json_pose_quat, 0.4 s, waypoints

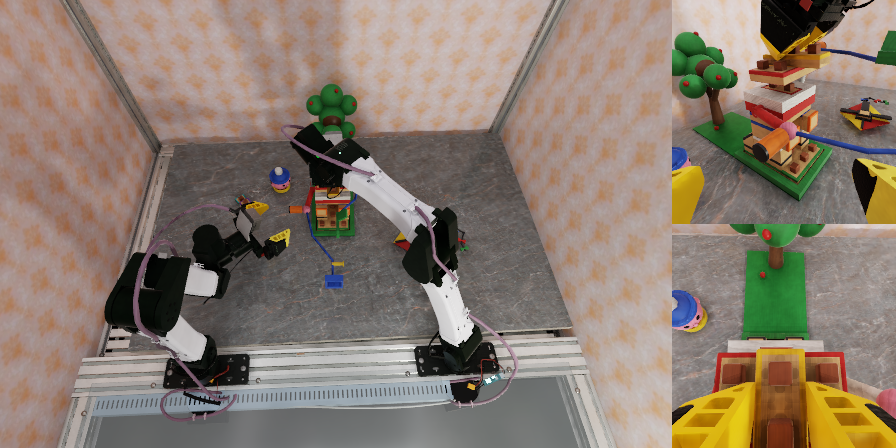R 431 -20 209, 61 -7 -79, -4 -100 6, 31. L 330 133 152, 59 -80 -2, -80 -59 -1, 92. Camera -175 4 956, 52 -3 -85, -5 -100 0
{"right": {"position": [0.431, -0.020, 0.209], "rotation": [0.036, 0.945, -0.007, 0.324], "gripper": 0.031}, "left": {"position": [0.330, 0.133, 0.152], "rotation": [0.312, 0.637, -0.326, 0.626], "gripper": 0.092}}

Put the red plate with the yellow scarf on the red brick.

{"right": {"position": [0.439, -0.016, 0.214], "rotation": [0.010, 0.938, -0.012, 0.346], "gripper": 0.000}, "left": {"rotation": [0.312, 0.637, -0.326, 0.625], "gripper": 0.093}}
